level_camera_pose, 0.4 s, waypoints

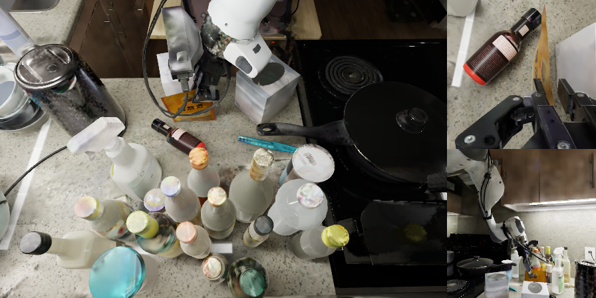R -64 455 371, -38 93 5, -21 -13 97, 23. Camera 592, 0 90 45, 100 0 0
R484614343462593505479487597023

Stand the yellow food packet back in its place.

R481614340474596507477487596023
